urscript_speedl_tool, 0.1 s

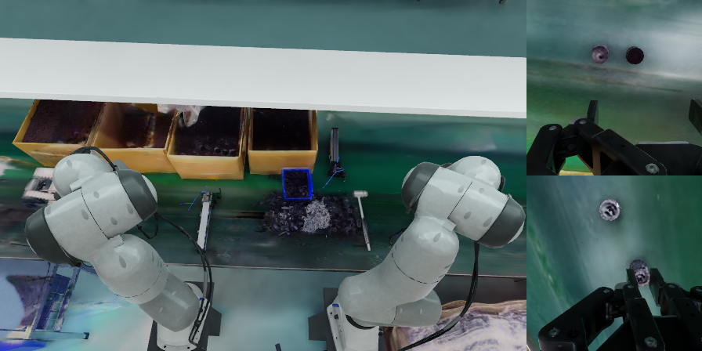R 689 1141 397, 0 100 0, 29 0 96, 19. L -530 1083 469, 0 100 0, -100 0 -9, 87. Camera 1182, 1 88 48, 100 -1 0

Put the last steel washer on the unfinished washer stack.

speedl(in_tool([0.002, 0.003, 0.031, 0.00, 0.00, 0.00]), a=5) # right
rq_move(255) # right
speedl(in_tool([0.000, 0.000, 0.000, 0.00, 0.00, 0.00]), a=5) # left
rq_move(0) # left
